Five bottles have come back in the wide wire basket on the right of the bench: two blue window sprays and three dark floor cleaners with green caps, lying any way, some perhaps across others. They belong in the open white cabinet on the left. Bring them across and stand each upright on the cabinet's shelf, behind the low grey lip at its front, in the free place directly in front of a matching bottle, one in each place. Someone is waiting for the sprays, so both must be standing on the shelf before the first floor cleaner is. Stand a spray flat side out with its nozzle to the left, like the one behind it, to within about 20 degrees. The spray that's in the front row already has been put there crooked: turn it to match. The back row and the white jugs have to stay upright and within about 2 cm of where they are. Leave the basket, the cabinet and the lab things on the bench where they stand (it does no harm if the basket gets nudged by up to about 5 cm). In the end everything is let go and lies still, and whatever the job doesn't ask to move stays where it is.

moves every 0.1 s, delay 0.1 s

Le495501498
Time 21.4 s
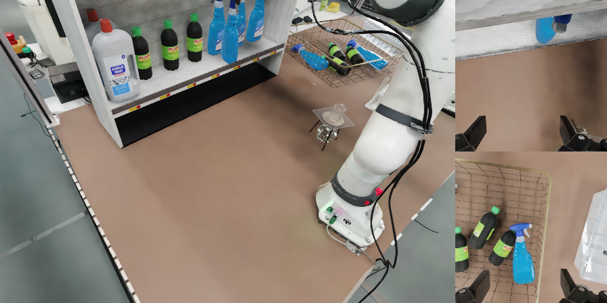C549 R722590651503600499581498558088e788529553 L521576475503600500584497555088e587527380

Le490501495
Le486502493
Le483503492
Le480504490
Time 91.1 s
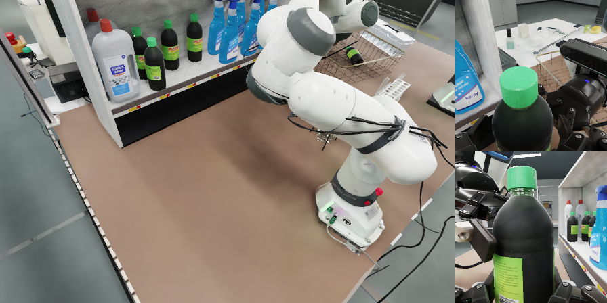C549 R600621519429500429429500571066e746557548 L602611526493550586600499509074e536569377

L501501501501501500460
L500501501500500500460
L500501501500500500460
R500500500500500500523 L500501501500500500460
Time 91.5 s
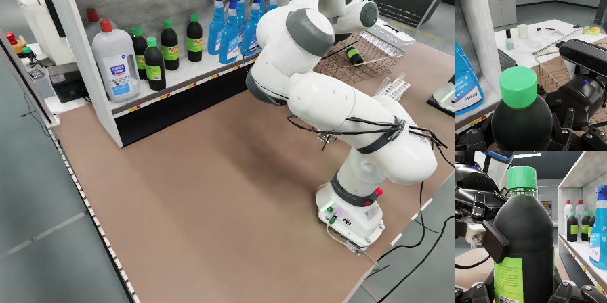C549 R600621519429500429429500571066e747557548 L602611526493549587600499508066e536569377

R501500500500500500523
R500499500500500500523
R500502501500501499516 L500498501
R505506506500501499507 L495494498
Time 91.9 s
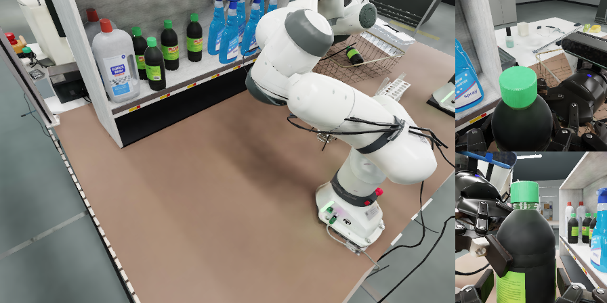C549 R600620519429500429429500571085e747556548 L602612526493550586600499509065e535570376

R510503510 L489497493500498500490
R519499519 L477500486500496500490
R524499524 L472500482500496500490
R528502524500501498500 L470499481500496500490
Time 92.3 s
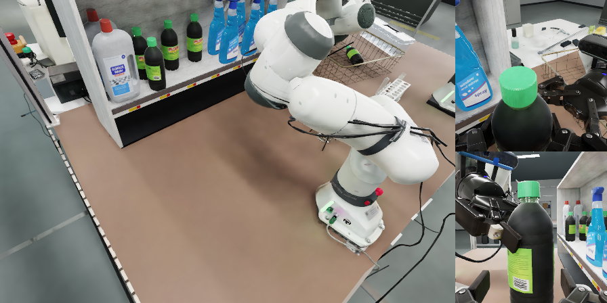C549 R606621526429500430430500571088e750553550 L594611522489550586599500513065e534570370

R527503522499502497500 L471499481500496500490
R527505520497506493500 L472499481500496500490e494507472
R526506521495509491500 L472500481500496500490e495508472
R527509520494511490500 L471500482500495499490
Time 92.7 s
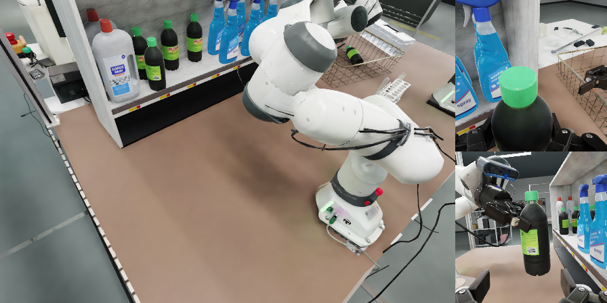C549 R616622535425503434435508575088e756547551 L583611516484550585598500518065e533570360

R527508519494511489500 L471500482500495500490
R527509521494511489500 L473498482500496500490
R526507521494511489500 L472498481500496500490
R526508520494511489500 L471500481500496500490
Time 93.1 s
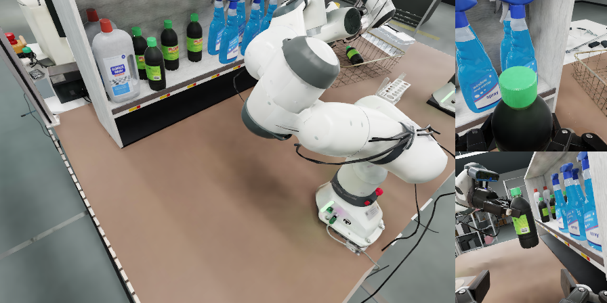C549 R628626545415511448452526584088e766538548 L569611508478550584597500526065e532572348

R526509520494511489500 L471500481500496500490
R527508520494511489500 L473499482500496500490
R527508521494511489500 L473499483500496499490
R527508521494511489500 L473499482500496499490e503509476
